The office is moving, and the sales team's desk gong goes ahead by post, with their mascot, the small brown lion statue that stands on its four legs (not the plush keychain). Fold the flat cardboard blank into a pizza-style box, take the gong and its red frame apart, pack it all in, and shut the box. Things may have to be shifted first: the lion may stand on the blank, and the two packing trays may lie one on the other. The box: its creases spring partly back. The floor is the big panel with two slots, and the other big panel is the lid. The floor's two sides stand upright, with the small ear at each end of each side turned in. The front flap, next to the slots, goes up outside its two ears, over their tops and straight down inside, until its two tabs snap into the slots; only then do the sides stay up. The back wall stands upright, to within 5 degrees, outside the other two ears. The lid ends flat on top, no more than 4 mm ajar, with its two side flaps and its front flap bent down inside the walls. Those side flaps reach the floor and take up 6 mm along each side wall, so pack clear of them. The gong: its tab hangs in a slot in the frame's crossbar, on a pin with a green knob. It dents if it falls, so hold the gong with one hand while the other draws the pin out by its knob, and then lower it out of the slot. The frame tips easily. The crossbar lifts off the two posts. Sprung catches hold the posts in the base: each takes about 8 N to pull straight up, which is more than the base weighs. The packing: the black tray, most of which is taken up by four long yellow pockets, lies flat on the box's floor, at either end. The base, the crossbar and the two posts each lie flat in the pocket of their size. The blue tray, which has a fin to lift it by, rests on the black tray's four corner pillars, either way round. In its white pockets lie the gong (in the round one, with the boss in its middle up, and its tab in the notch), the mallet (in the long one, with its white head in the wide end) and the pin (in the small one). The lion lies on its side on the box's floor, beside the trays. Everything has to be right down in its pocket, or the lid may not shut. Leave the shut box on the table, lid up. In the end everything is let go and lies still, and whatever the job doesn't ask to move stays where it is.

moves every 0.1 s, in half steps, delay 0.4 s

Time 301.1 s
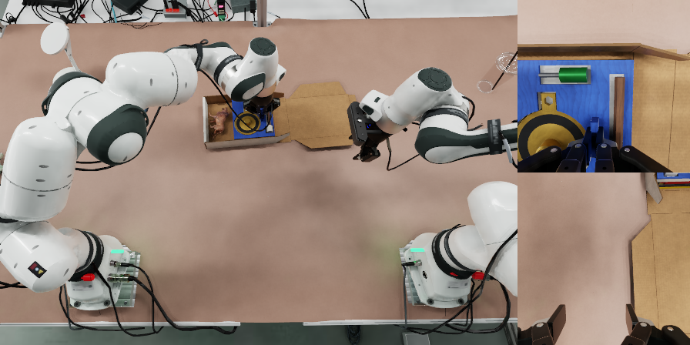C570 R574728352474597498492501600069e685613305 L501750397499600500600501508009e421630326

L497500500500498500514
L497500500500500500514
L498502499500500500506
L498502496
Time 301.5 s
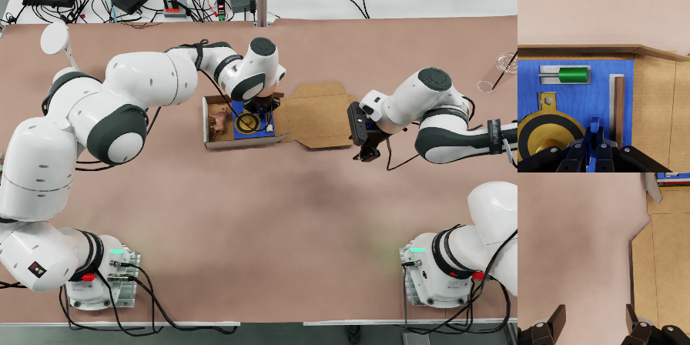C570 R574728352474597498492501600069e685613305 L501750397499600500600501508009e421630326

L498504496
L498504496
L498504496
L498504496
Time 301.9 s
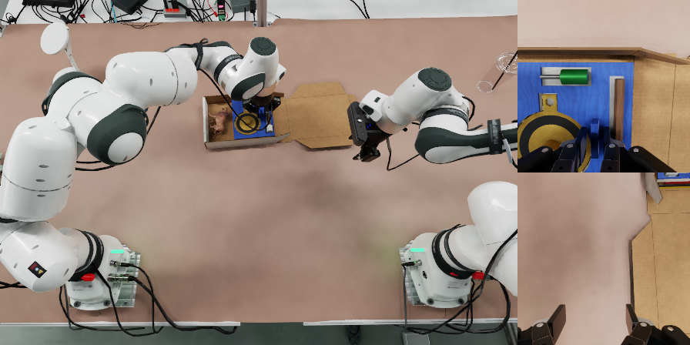C570 R574728352474597498492501600069e685613305 L501750397499600500600501509023e420630326

L498502496
L498502496
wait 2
L500486497
L498472496
L498454496
L500436497
L497428492499502502500
L495426485497506503500
L489442470498520506500
L486458456499536510500
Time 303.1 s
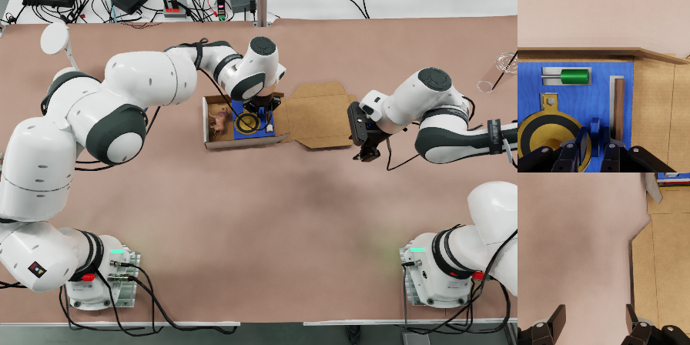C570 R574728352474597498492501600069e685613305 L501749398499600501600501509023e420629326

L481474446502548513500
L478480441502554513500
L477480438505556512500
L478478441506556511500
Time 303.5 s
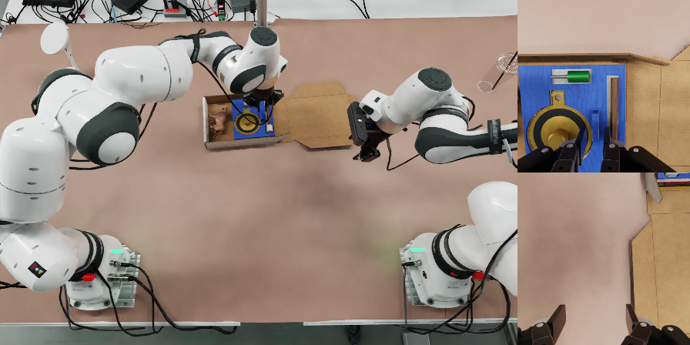C570 R574728352474597498492501600069e685613305 L501740398499600502600501505023e419625324

L476476442508556509500
L475476444508556509500
L475476444508558509500
Re507508504 L475476444508558509500
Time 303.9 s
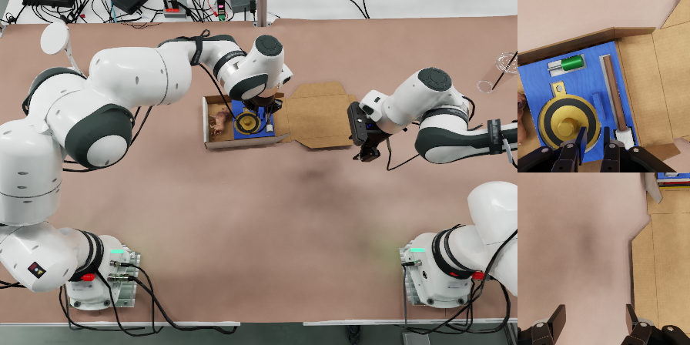C570 R574728352474597498492501600069e685613305 L500739391494600505598507481023e418621321

Re507510504 L476476445509558508500
L476476445510556506500
R484504510 L476474445510556506500
R469508518 L474474445512556505500
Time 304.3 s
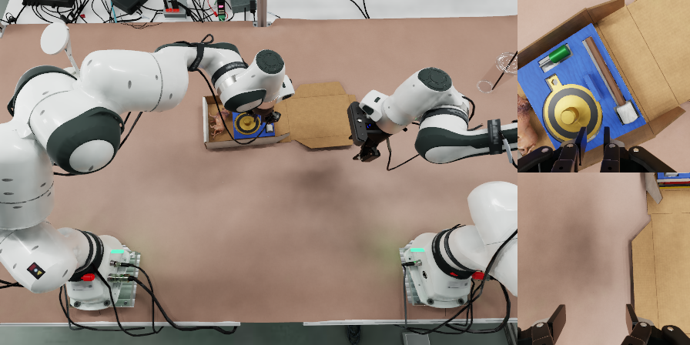C570 R574728352474597498492501600069e685613305 L498738384491599511589513456023e416615317

R444514531 L475474449512552505500
R425518546 L477474453510548504500
R421518553 L477476459509542505500
R419520562507500495500 L481476464509540502500
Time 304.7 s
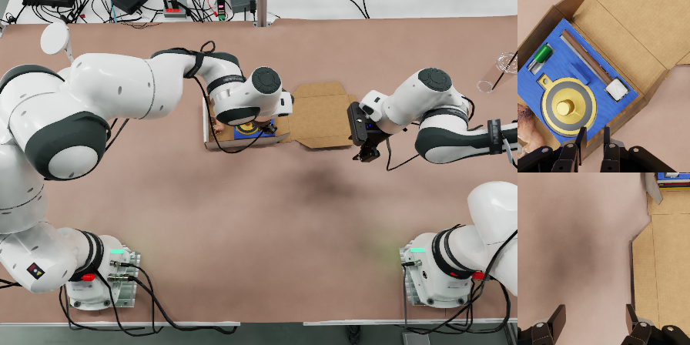C570 R573728352474596497493501600069e685613307 L497736377493598519574518435023e413610312

R421520569510500495500 L482478469509538502500
R421520575511500494500 L484478467509538502500
R442514566512502492500 L486478474506528502500
R442510569512502492500 L486478474507528501500
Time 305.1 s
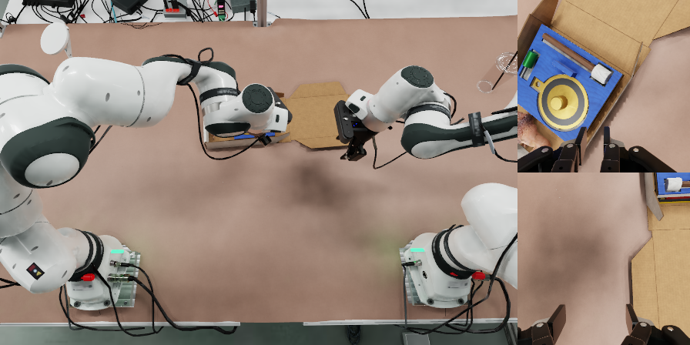C570 R563731354472596494492504600069e678616317 L495735370496597525558522421023e410605308

R438508571514502493500 L486476474509530502500
R431508575512502495500 L485476471510534501500
R442504566512502495500 L486478477507528501500
R439502564511502496500 L487476475507528501500
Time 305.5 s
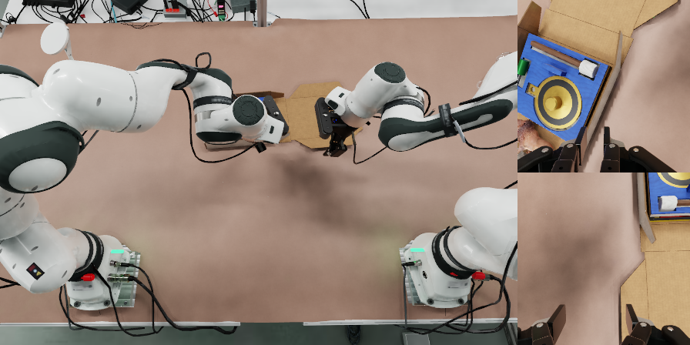C570 R551735359472596492491505599069e667618328 L494735366500596528545525414023e408602306

R440500559510500498500 L487476478507528501500
R441498558508500499500 L487476481507528501500
R447498555506500500500 L486478483507526501500
R454498547 L486478488507522501500
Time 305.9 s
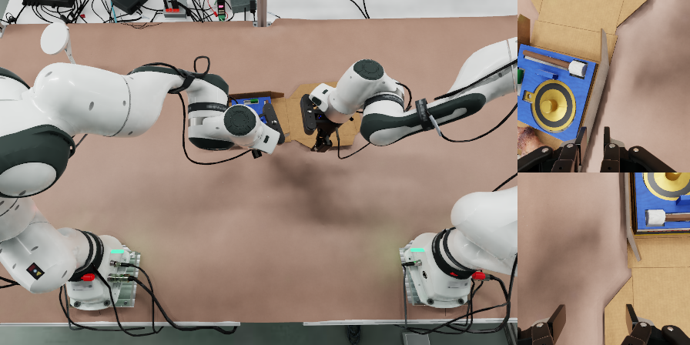C570 R542739365474596494492504600069e657620334 L493734363505595531533528410023e406600303

R462496541 L487478491507520501500
R468496536 L487478494507518501500
R473492534 L488478495506516500500
R475492534 L487478497506516500500
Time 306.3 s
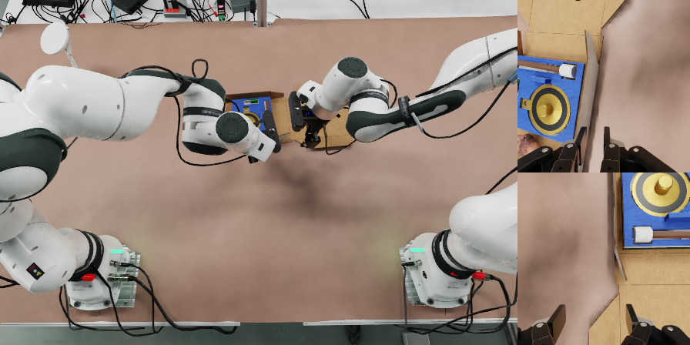C570 R534740370474597496491502600069e649622338 L492733359509594532522530407023e404599302

R478490534 L487480499506516500500
R478490534 L486480501507514501500
R478488534 L487480502507514501500
R484486531e483498501 L489480504506510500500
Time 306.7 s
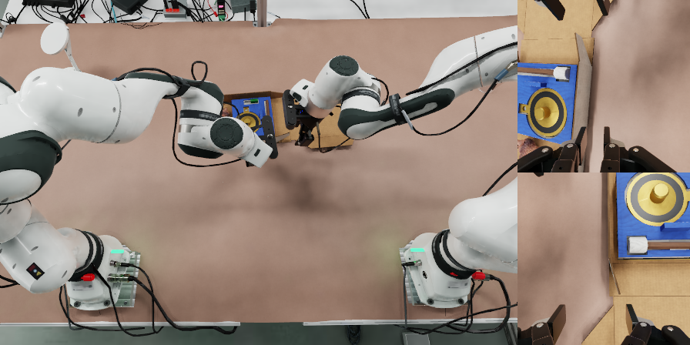C570 R530742372474596495491502600069e646625341 L492733357511594533515531406023e403598300

R488484529e486494498 L492480506506508500500
R492484525 L491480508504506501500
R493482523 L491480511
R496480523 L491480511
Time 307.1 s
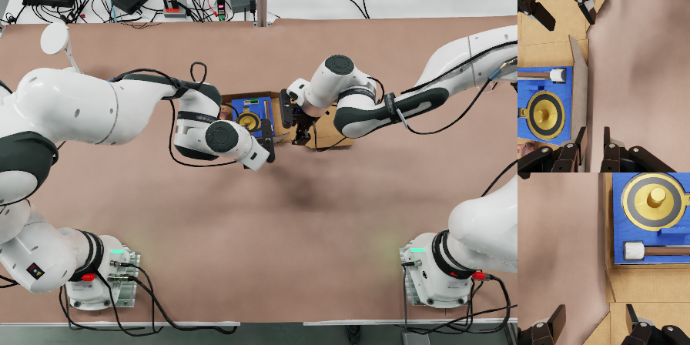C570 R527743373474596495491503600069e644627342 L492733355513593533510532406023e402597300

R496478523 L492482509
R496480520 L493486505
R497484513 L496492502
R499488504
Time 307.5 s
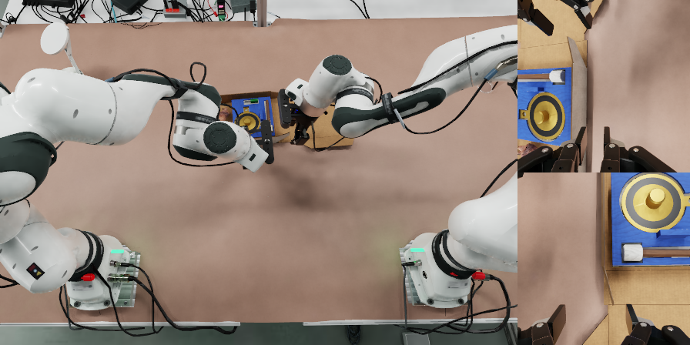C570 R526744374474597496491502600069e643627342 L491732355514593534508533406023e401597299

R503492500 L498504499
R505494497 L500506500
R507496498 L501506498
R507498498 L503504500
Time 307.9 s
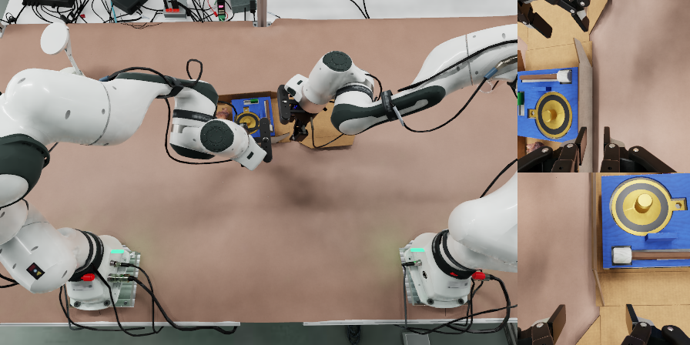C570 R525742377473596497492501600069e642627342 L490730356515592535507535406023e400596298

R508498499 L503504500
R507498501 L503504500
R506498500 L503504500
R506500500 L503504500
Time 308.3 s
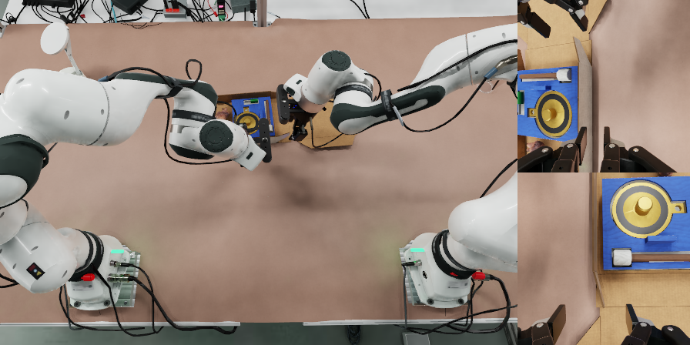C570 R525741377474596497492501600069e642627342 L490730356514593535507535406023e400595298

R504502498 L503504500
R503502497 L503504500
R504504495 L504504501
R504504495 L504504501
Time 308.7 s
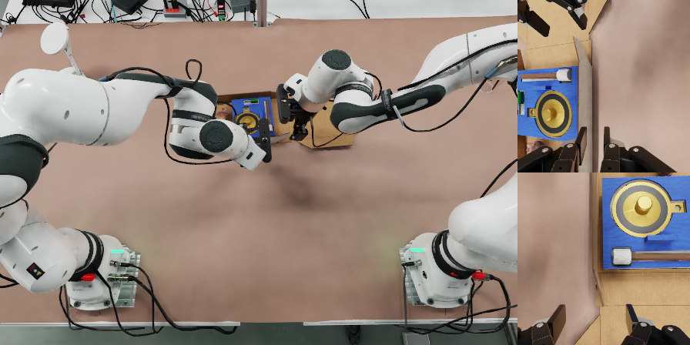C570 R525741377474597497492501600069e642626342 L490730356514593535507534406023e400595298

R503520497 L504504501500500500517
R501536498 L504502501500500500517
R497556500 L504500501500500500517
R487568502 L506498502501500498505
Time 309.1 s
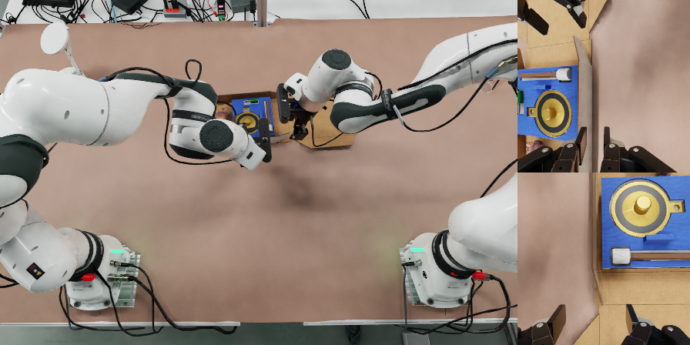C570 R526741377474597498492500600069e642626342 L490730356514593535507534406023e400595298

R478562510 L504498501
R472554520503500505500
R468538536503500508500 L517500499
R464526551503500508500 L528502498
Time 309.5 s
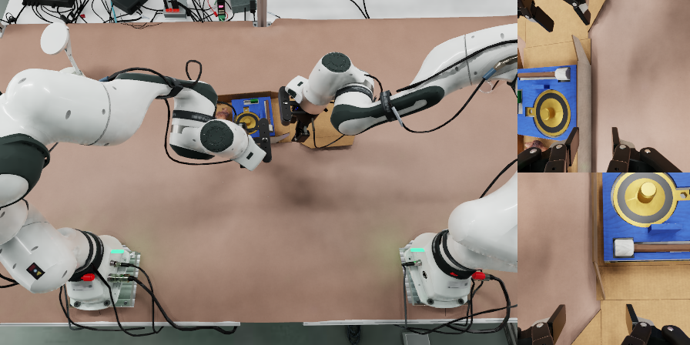C570 R528745376477597497492502600069e641626342 L490730356514593535507534406040e400596298

R461522556502500510500 L542504497
R460522558501500508500 L548506497503498500500
R455524554499498507500 L551508497
R454528550498498506500 L552508495504498501500
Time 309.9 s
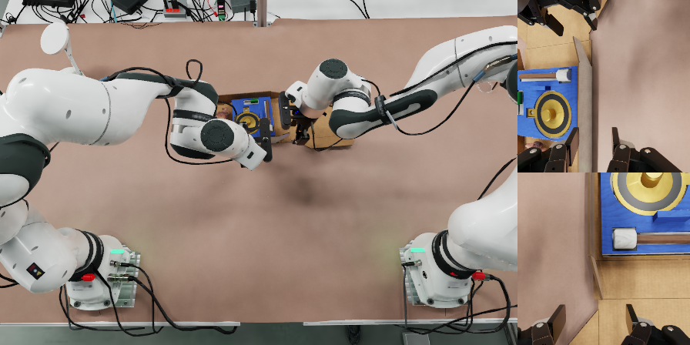C570 R529751378478598497492501600069e638628343 L491730356514593535507534406040e401596298

R446528543496498505500 L551506497
R440530538495500506500 L551506499506498500500
R434530530495500506500 L550504501506496500500
R431530524495500506500 L551504502507496498500
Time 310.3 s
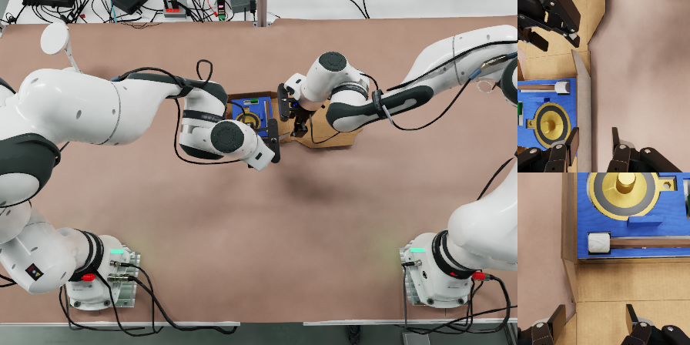C570 R527750386477597500492498600069e637630344 L497730356514592535506535406040e404598300

R457508521493500505500 L550504504507496498500
R483488522495500503500 L550504504507498498500
R506468529495500503500e516504503 L550504504507498498500
R521454537495502503500 L550504504507498498500
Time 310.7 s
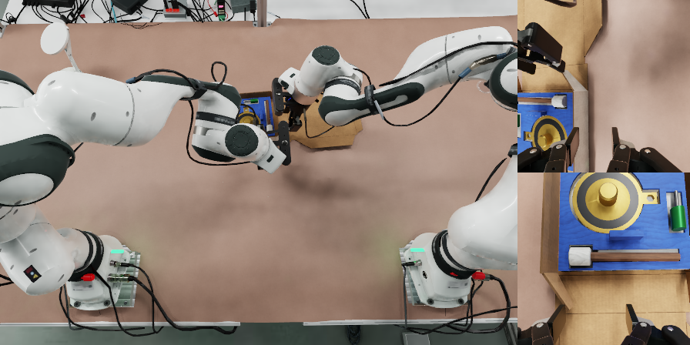C570 R522750391476597500492498600069e635634346 L504731355514592536506536407040e408600301

R521462558 L549504505507498498500
R517474578 L546504505507498498500
R506488575 L537504506506498500500
R495500581 L537502506506498500500
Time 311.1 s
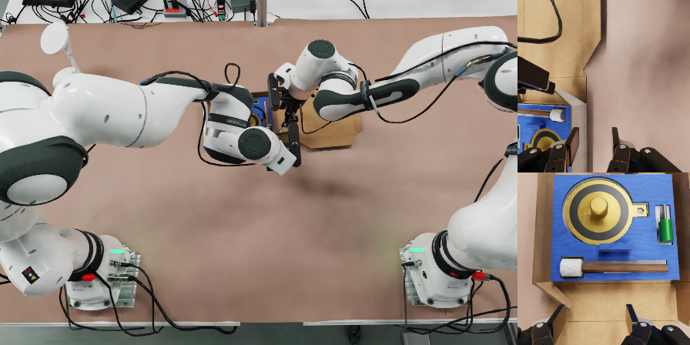C570 R520747394475597499491498600069e633635347 L511732354514592537506537407040e412603302

R487510584495500503500 L537502506507498498500
R480520581493500505500 L534500506507498498500
R476536582492500503500 L539502505507498498500
R476550582492502503500 L541502504507498498500
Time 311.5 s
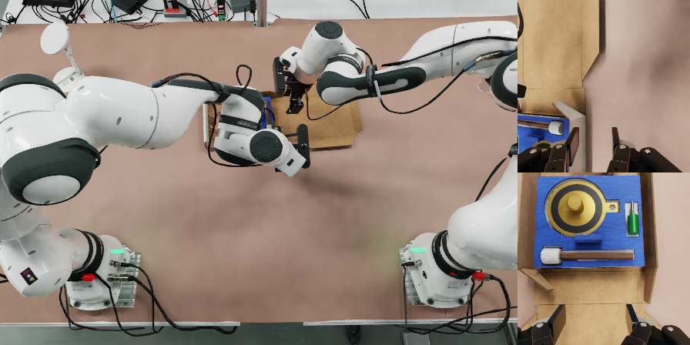C570 R524740404476597500492498600069e635634346 L517733354514591538506538408040e415606303

R477574562490502505500 L547502504508498499500
R479594543490502505500 L551502505508498499500
R484608518490502505500 L554502505508498499500
R488610505492502503500 L556504506507498498500
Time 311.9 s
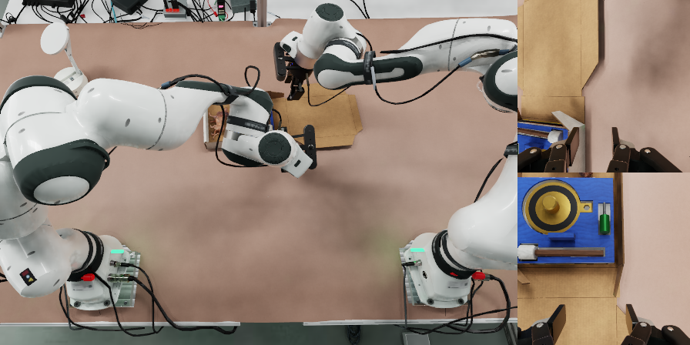C570 R524736415476597501491496600069e632637347 L521733354514591539506539408040e418608304

R489590488495502503500e487550515 L554504508507498498500
R487568478e495530509 L553504506507496498500
R489550467 L553504506507496498500
R491540452 L553502506507498498500
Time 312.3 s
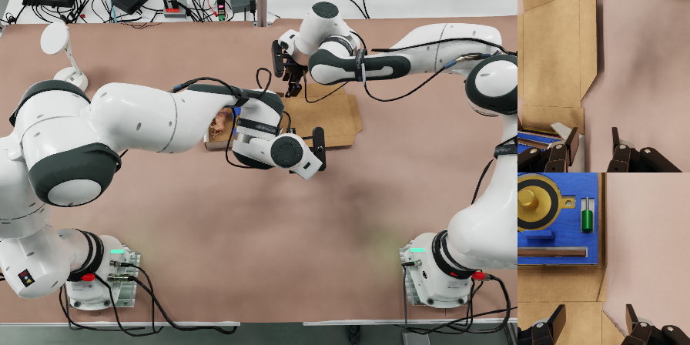C570 R523743420476597499491499600069e629643350 L528733354513590541506540409040e422611304

R494536447 L554502505507498498500
R498530445 L556502506507498498500
R495526448 L556502506507498498500
R492522451501506498500 L556502506507498498500
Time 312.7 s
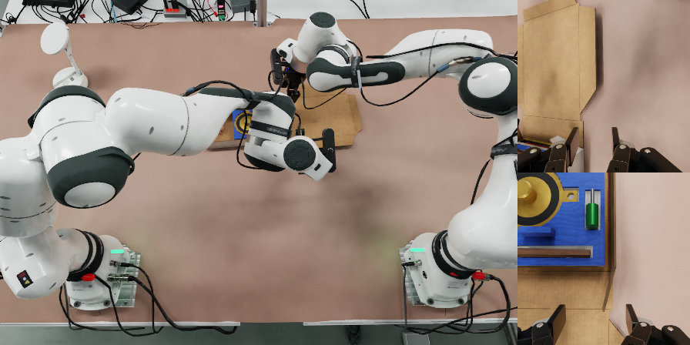C570 R522749417475597498490500599069e628646350 L535734353513590542506542409040e426616304

R483522459501506498500 L556504506507498498500
R475522465 L556504506507498498500
R501512474 L550506509507498498500
R530502481 L548508512507498498500
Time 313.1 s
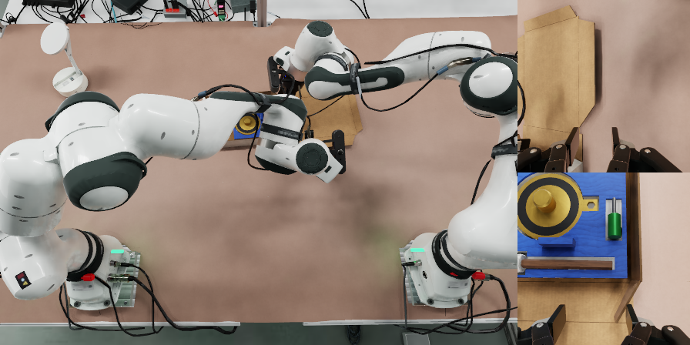C570 R518751410474596496490501599069e628645350 L541735353513589544506543410040e430620304

R563492486 L537510519506500500500
R587482486 L528512522
R600484486502504504500 L519516527
R602488483501504508500 L511518530
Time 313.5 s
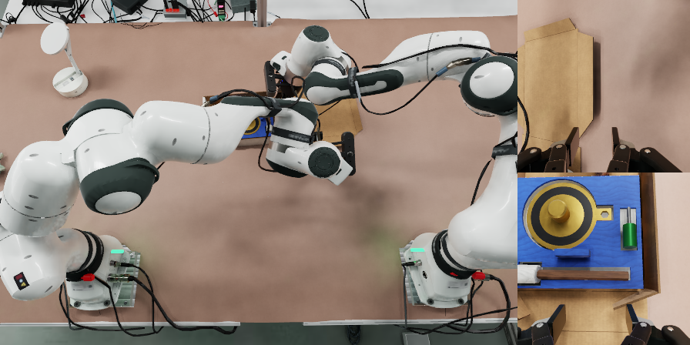C570 R516750406474596496490502599069e628643349 L548735353513588545507544411040e434625304

R604500482501502514500e605468480 L506518532
R602510480500500518500e608480480 L504516532
R587514480498500520500 L505512531
R584512477496500523500 L506510529
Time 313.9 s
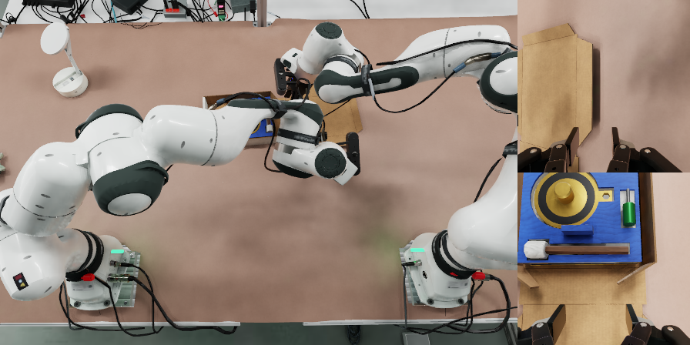C570 R526747406474597497492501600069e635637348 L551738354513588545507545411040e437629304

R579508479497500524500 L508510528505502497500
R580504482498500527500 L508510528505502497500
R557502483497500524500 L507508525505504497500
R556502485496500526500 L507508525505504497500
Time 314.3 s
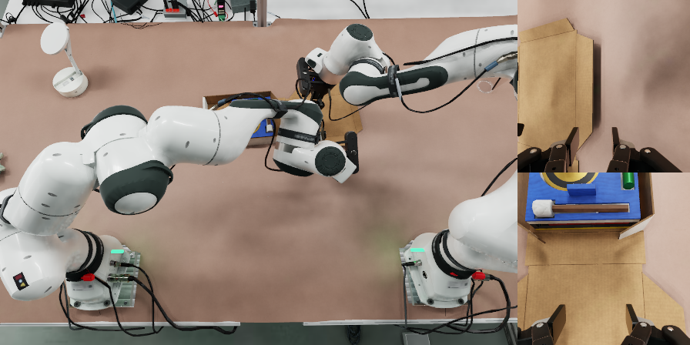C570 R542747406469595498492500600069e649633345 L551741356512588545508545411040e438632305

R552500487496500529500 L509508526505504497500
R553502488496500531500 L508510528505504497500
R559502490495500536500 L508514533505504497500
R560500492495500539500 L508518536505504497500
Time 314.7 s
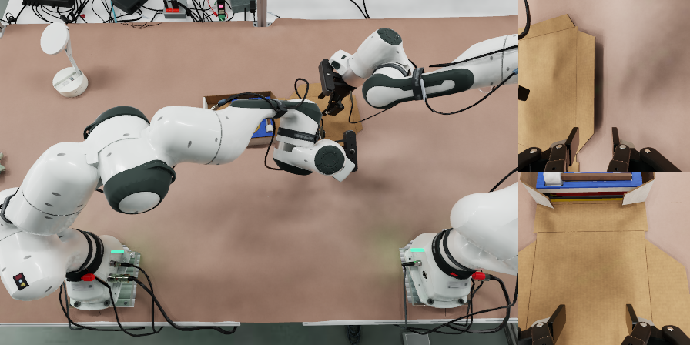C570 R557749405462593498492499600069e663633341 L551743358512588545508545411040e438634306

R531496495497502534500e592564471 L509514532505504497500
R511496496498502530500e572562478 L509514532505504497500
R494498498498502527500 L509516532505506497500
R480504498500502521500 L509516535505506497500
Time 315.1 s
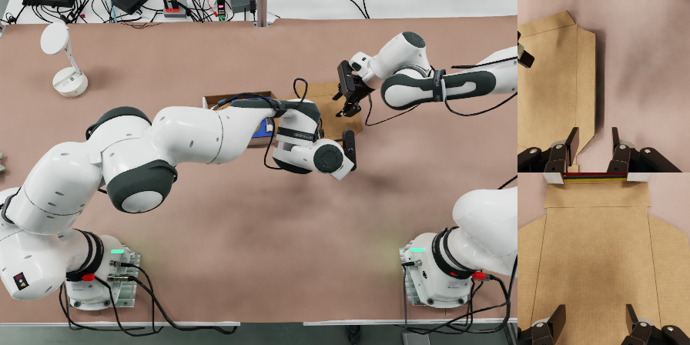C570 R571750404457590496491500600069e674634336 L550745360511588545508545411040e438635307

R476512500501502520500 L510520538505506497500
R473520500501502517500 L509514532505504497500
R473528503502502515500 L510506525505504497500
R473526503501502514500 L510500519507504498500
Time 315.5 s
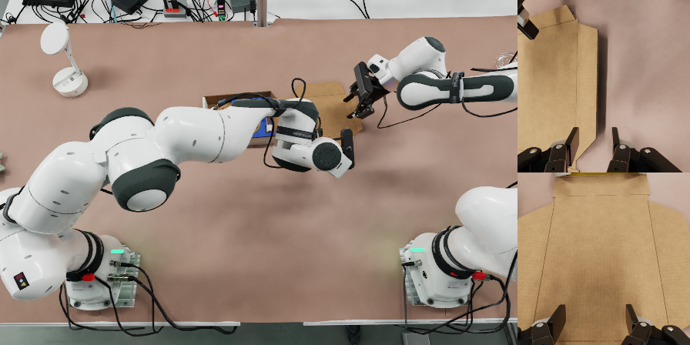C570 R579752403450586495491501600069e683639332 L550748362511588545509545411040e439637308

R471524506502500513500 L511494515507506498500
R468520506502500513500 L511492515507506498500
R467518511504500511500 L509492514507506498500
R468518512504502511500 L508496512505504497500
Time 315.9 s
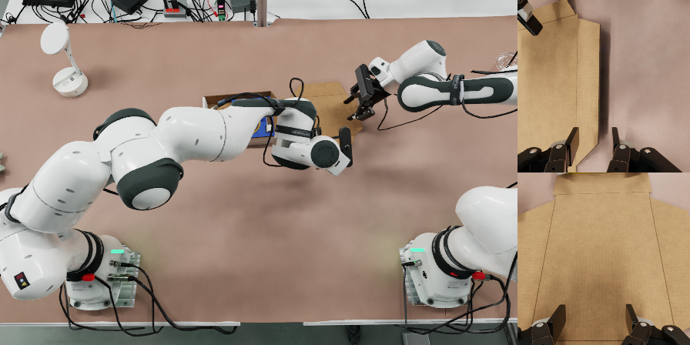C570 R580754403448585494492502600069e685641332 L550751365511589545509544411040e439640309

R470518513504502511500 L503498508
R471520515504502511500 L502502504
R471520515504502511500
R470522516504502511500
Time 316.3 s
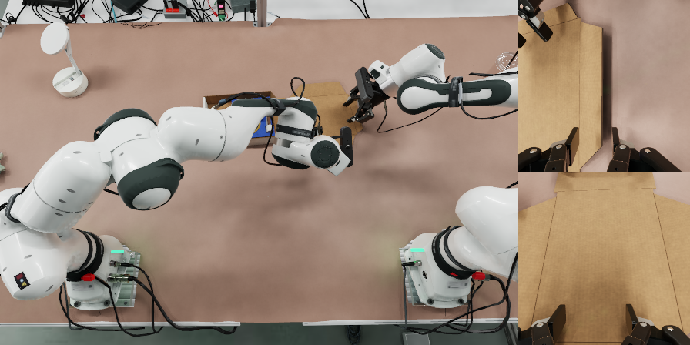C570 R580757402447584493491502600069e685643332 L551750366512588546507546411040e439640309

R470522516504500511500
R470522519505500510500
R470522519505500510500
R470518522505502510500
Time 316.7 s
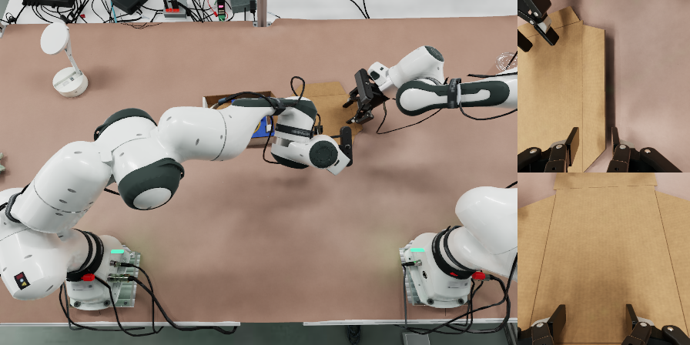C570 R580758401447584493492503600069e685643333 L551750367514587547506547412040e439640309

R472516520505502510500
R472514520505502510500
R471514517505502510500
R471514517505500510500
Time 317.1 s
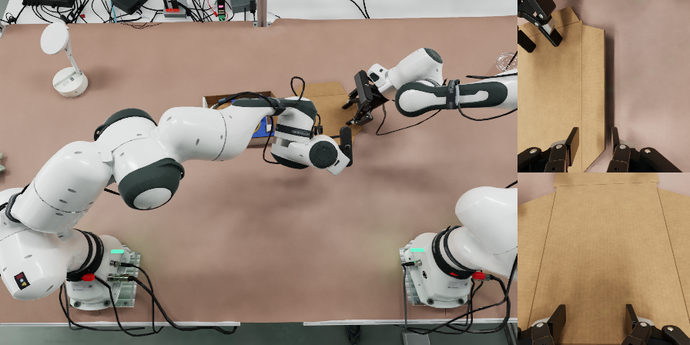C570 R580760401446584493491503600069e685644333 L551751367514587547507547412040e440640309

R471514517505500510500
R473514513503500508500
R475512507501502508500
R482512500498502506500
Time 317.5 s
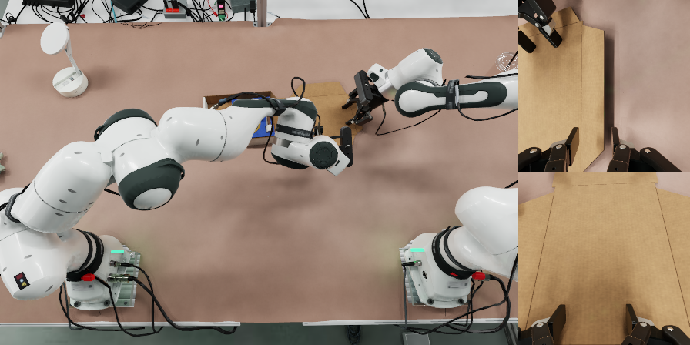C570 R580760402446584494492502600069e685645333 L552751367514587547507547412040e440640309

R500500500500500500500 L500500500
R500500500
hold
hold
